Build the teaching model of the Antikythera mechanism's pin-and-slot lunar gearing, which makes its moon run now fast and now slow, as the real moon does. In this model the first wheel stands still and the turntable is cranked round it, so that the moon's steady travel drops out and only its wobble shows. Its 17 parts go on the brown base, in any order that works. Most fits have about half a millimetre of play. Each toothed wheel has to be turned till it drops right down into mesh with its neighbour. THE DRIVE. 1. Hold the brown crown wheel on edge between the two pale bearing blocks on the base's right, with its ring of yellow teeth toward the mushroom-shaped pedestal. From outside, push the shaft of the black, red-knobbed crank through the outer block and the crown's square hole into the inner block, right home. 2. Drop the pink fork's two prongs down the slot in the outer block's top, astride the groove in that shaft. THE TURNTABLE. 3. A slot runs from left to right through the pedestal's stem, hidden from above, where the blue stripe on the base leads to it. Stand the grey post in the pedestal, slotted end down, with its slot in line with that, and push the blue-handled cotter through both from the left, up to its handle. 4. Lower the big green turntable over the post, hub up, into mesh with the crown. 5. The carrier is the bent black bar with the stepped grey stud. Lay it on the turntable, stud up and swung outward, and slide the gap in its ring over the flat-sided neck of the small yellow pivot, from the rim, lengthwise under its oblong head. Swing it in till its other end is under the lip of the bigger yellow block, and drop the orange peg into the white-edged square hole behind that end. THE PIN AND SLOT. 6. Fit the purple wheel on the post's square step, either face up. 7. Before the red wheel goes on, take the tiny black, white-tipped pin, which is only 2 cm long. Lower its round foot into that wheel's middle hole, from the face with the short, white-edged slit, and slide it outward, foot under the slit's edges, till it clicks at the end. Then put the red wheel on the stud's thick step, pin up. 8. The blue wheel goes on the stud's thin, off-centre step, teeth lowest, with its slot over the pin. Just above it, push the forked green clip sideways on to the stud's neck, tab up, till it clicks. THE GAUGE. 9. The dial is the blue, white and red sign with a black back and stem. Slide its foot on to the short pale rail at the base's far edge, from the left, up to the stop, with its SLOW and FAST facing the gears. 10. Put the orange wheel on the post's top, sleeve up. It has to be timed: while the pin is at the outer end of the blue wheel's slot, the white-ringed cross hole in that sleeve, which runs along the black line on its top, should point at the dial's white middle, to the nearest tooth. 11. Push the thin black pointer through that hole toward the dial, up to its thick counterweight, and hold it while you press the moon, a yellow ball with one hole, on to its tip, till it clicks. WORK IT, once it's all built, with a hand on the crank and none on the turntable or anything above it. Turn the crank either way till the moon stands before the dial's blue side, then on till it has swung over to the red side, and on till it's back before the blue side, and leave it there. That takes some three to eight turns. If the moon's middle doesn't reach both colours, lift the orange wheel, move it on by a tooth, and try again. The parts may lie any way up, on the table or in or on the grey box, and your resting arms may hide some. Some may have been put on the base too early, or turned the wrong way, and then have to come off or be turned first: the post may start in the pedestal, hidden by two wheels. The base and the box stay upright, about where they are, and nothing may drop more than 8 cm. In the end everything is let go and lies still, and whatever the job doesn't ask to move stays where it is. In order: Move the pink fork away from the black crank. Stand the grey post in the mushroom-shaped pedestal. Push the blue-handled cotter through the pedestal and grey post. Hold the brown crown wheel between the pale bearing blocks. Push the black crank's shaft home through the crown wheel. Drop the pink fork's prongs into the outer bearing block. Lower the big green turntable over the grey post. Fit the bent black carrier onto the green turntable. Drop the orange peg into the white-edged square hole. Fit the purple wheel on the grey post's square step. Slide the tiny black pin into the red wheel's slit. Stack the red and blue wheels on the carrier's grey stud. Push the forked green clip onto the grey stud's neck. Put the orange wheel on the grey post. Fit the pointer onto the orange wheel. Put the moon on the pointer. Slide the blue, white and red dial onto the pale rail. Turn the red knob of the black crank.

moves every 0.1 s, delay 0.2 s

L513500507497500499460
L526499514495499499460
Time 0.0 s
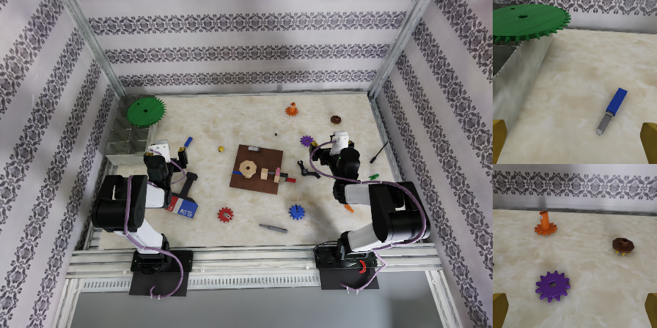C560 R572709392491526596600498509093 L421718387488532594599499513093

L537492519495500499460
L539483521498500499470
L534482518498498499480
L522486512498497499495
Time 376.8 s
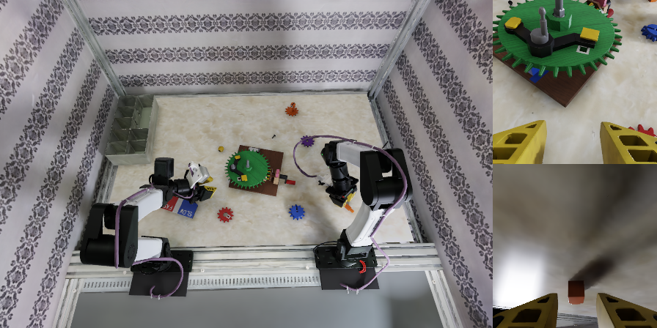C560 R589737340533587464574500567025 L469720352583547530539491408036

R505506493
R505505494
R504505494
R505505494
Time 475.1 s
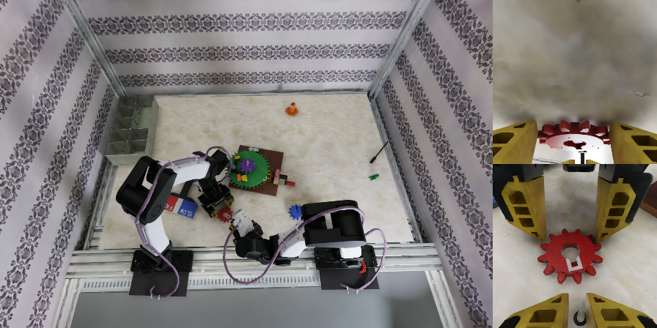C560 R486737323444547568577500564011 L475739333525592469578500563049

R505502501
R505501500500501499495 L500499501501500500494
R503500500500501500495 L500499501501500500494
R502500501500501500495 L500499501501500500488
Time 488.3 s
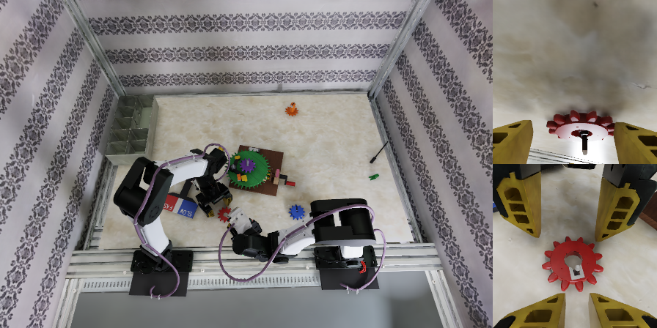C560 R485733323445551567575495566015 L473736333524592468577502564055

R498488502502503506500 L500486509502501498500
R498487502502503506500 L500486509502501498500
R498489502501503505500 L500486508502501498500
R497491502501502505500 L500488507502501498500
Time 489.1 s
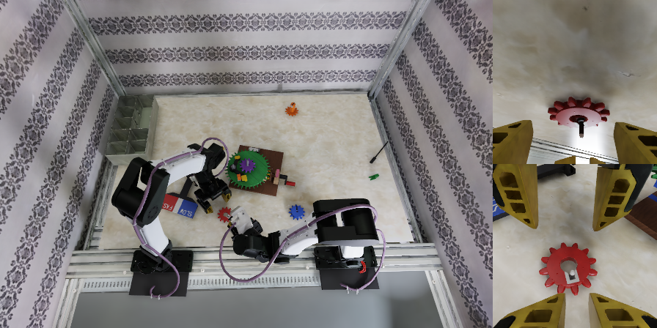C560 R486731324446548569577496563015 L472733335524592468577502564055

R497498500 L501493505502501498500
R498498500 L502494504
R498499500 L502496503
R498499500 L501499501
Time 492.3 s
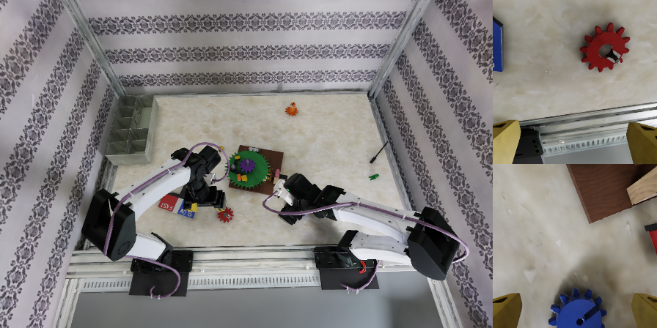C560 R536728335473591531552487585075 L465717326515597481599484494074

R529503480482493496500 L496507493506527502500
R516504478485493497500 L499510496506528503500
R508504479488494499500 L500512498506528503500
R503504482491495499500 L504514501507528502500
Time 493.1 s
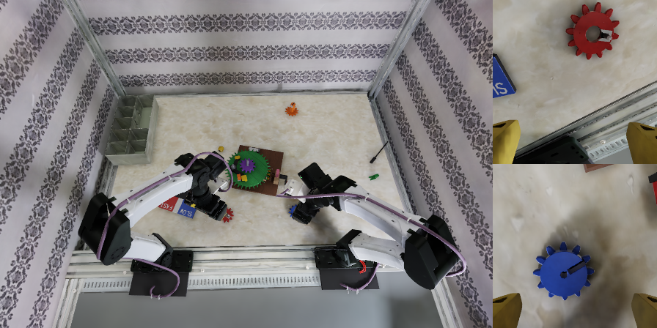C560 R545728334476595518547496588075 L466717324506599487583488446074

R501503492495499499500 L521524516509529500500
R501502495 L522524515509528500500
R500501498 L522522515509525500500
L520519513508521499500
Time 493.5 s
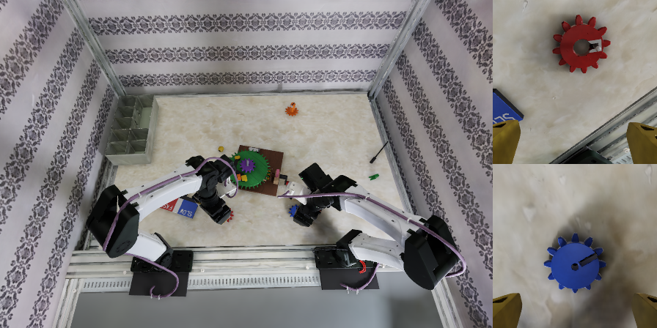C560 R546728331476596513546500589075 L470722326502599490567491426074

L518517512507517499500
L516516511506515499500
L516516509506513500500
L515515508505512500500
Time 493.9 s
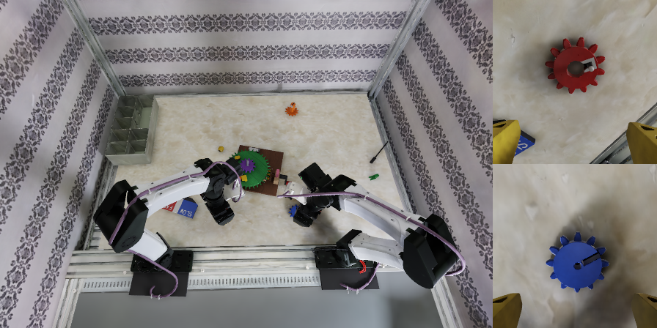C560 R546729331476597511546501589075 L474725328500600494552495415074

L516514507505511500500
L515514507505510499500
L514512507505508499500
L512510507504506499500
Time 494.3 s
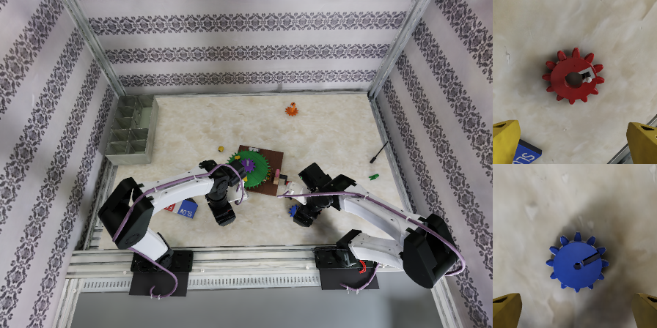C560 R546729331476597511546501589075 L476727329499600495545496411074

L510510506503504499500
L510510505503503499500
L510509505503503499500
L510509505503503499500
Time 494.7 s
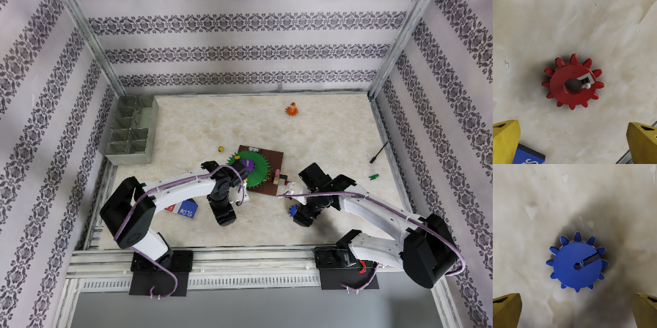C560 R546729331476597511546501589075 L476728329499600496542497410074

L508508504503502499500
L505505503
L502503502
L499502500
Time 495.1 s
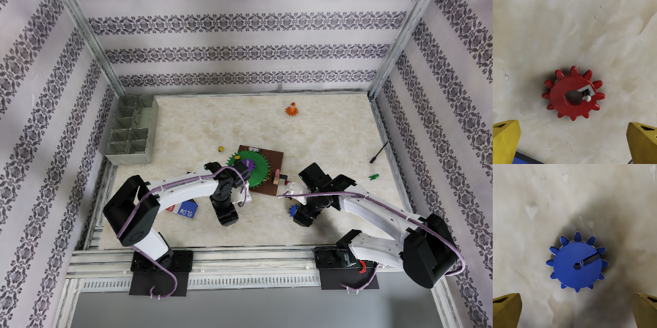C560 R546729331476597511546501589075 L479729331501600499540499409074

L497502498
L497502497
L497502497
L497502498
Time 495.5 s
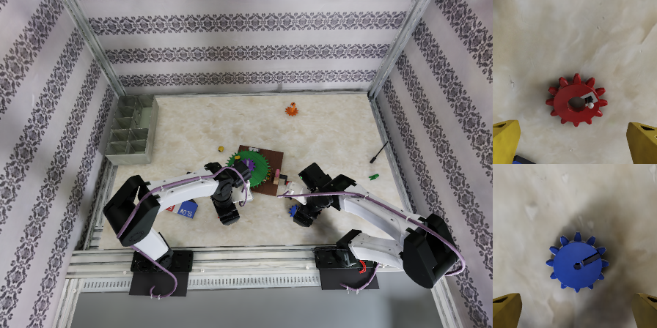C560 R546729331476597511546501589075 L479729331501600500540500409074

L498501498
L498501499
hold
hold
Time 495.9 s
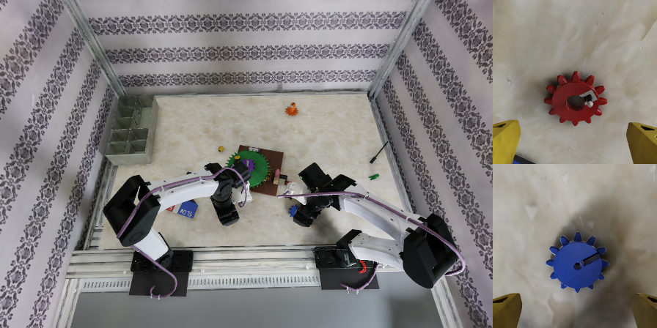C560 R546729331476597511546501589075 L479730331500600500540499408074

R497508503501500500500 L500510500
R494514506502501501500 L501518501
R493517507503501501500 L502521502
R494519505 L503517503
R496520501501500500500 L505511504502500498500
R497519500 L505508504502500498500
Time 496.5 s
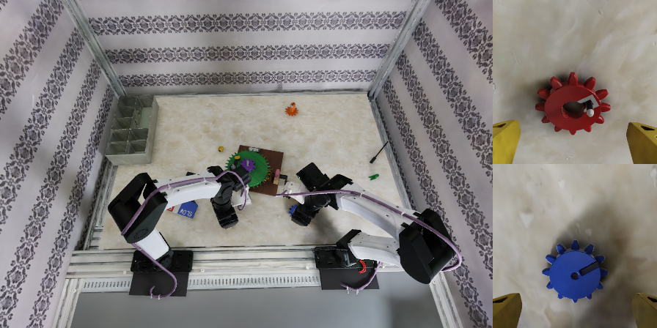C560 R544732333476596512546501589075 L477736330498600497540499409074

R498517500 L504506503
R499516499 L502507502
R500516498 L502507501
R500513498 L502506502
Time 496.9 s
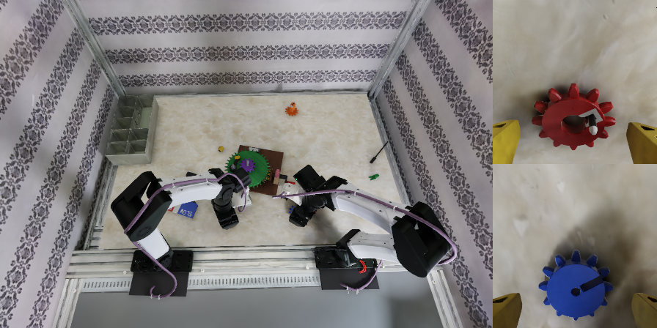C560 R543735333476596511546501589075 L478738330498600498540499408074

R500513498500500499500 L503503502
R501513498 L503501503
R501512497 L503500502
R502510496 L502500502
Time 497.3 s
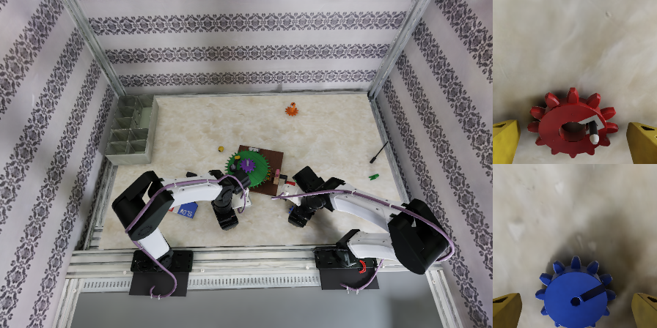C560 R542737333476597511546501589075 L478740330499600498540499408074

R502508496 L502500501
R503508496
R503508495
R503508495
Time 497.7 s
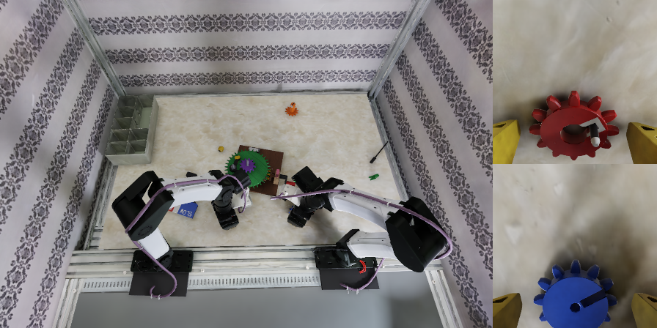C560 R542738333476596512546501589075 L478740330499600499540499408074

R502507496
R501503499
hold
hold
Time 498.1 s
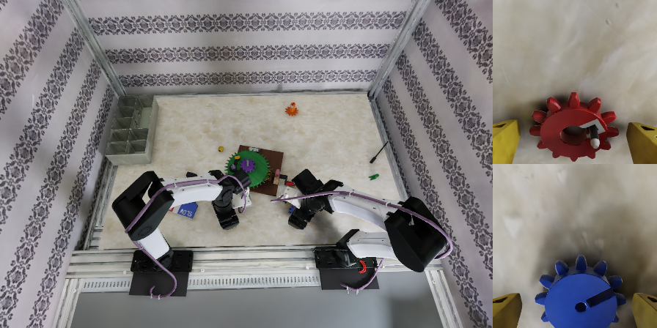C560 R543740332477597511546501589075 L478740330499600499540499408074

hold
hold
hold
R501500500499500500482 L500499501500499500482
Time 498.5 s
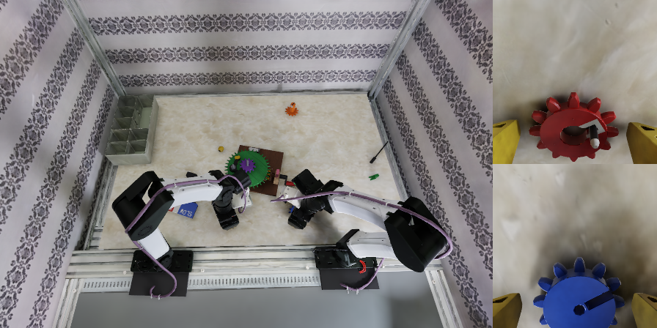C560 R543740332477597512546500589075 L478740330499600499540499408074

R501500501499501500482 L500498501500499500482
R501500501499500500490 L500498501500499500491
L500498501
R500500500499500500488 L500498501500499500488
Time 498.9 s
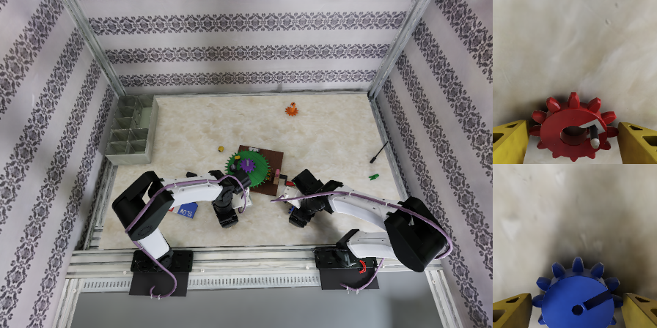C560 R543740332477597512546500589060 L478740330499600499540499408060

R500500500499500500488 L500498501500499500488
R500500500499500500489 L500498501500499500488
L500498501
L500498501
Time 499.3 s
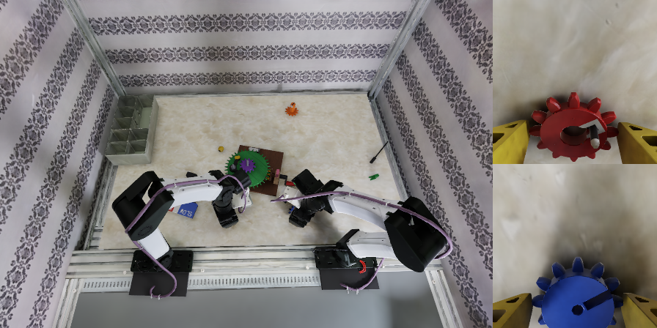C560 R543740332477597512546500589060 L478740330499600499540499409060

L500498501
L500498500
R501495499 L499493500
R503491497499500499490 L498489499499500501490
R503483497 L497480499
R502474497499500499490 L498472499
R499468502 L501468500
R496466505503500502490 L502468501501501498490
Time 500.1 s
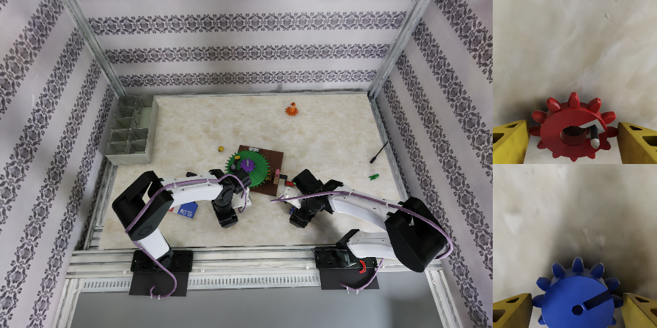C560 R544738331479597510546501589060 L478737330498600498541499409060

R498476502 L501476501
R500484499 L499484499
R500490499 L498489498
R499490501 L499490499
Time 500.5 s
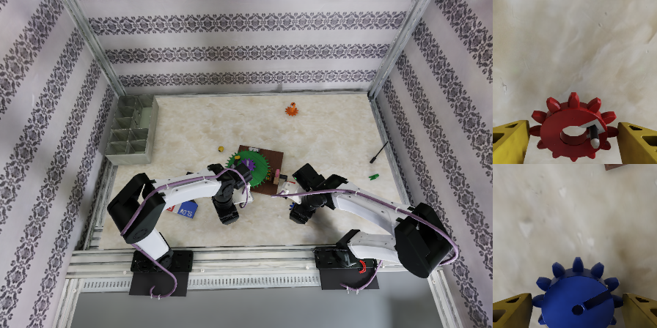C560 R543732333477597511546500589060 L479732330498600498541499409060

R498490502 L500491500
R498490502 L501490501
R498491502 L501491501
R498493502 L501494501
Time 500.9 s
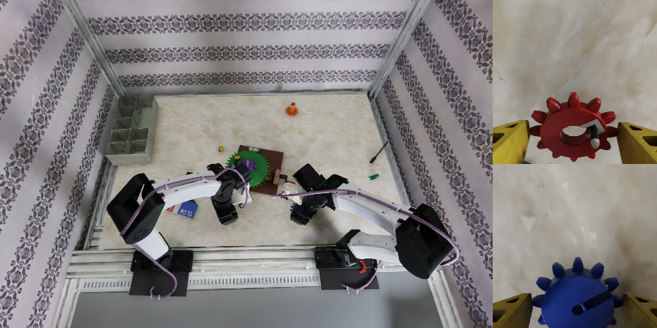C560 R543731332478597511546501589060 L478731330498600498541499409060

R499497501 L500498500
hold
hold
hold
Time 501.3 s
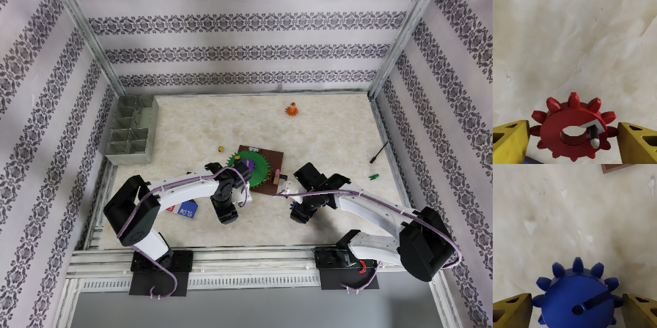C560 R543730333477596512546500589060 L478729330499600499541499409060

L502495504500492500490
L504489507501484499490
L507481512501477498490
L508478515501473498490
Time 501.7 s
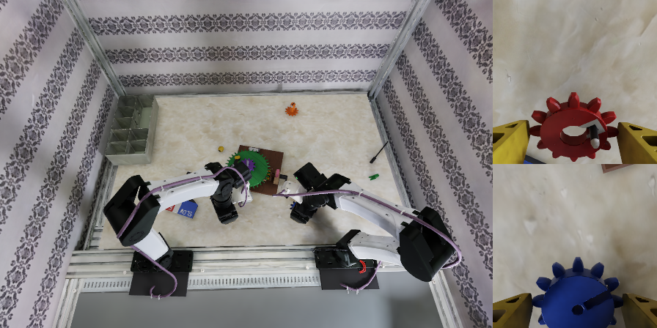C560 R543730333477596512546500589060 L479727331500600499543500410060

L507476516501471498490
L507477515500470498490
L504478513499469498490
L503479512498469498490
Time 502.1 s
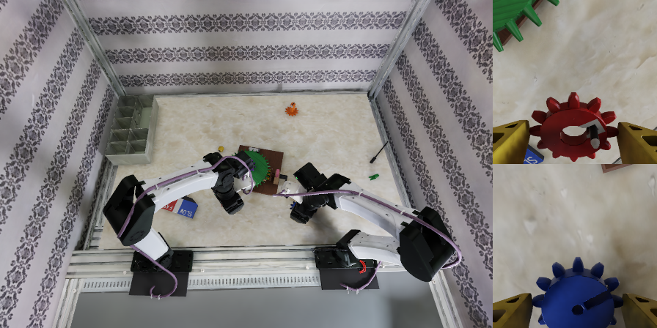C560 R543730333477596512546500589060 L483717338506600504566500425060

L502481512498469498490
L503481512498469498490
L503483512497469498490
L503484512497469498490
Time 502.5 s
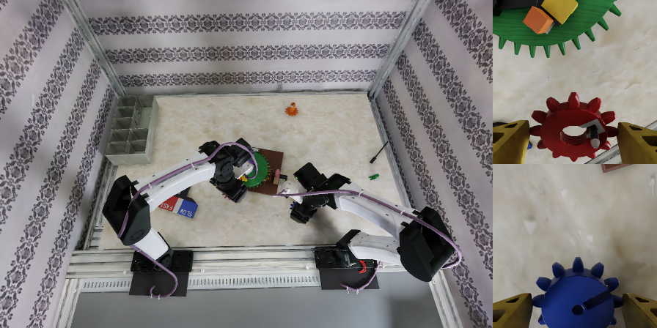C560 R543730333477596512546500589060 L485707342509599508583497445060

L502487512496468498490
L501490512495468498490
L501492512495468498490
L501493513495469498490
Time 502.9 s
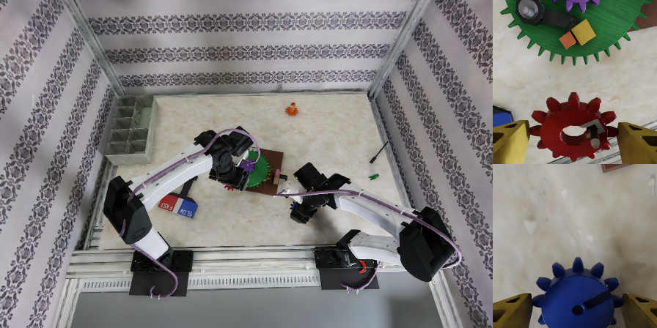C560 R543730333477596512546500589060 L485699346512599511595492470060

R491491506500498505490 L502496512495470499490
R481481513500496511490 L502498512494471499490
R477478514500495512490 L501503509495476500490
R474475518501494515490 L501505508495479500490
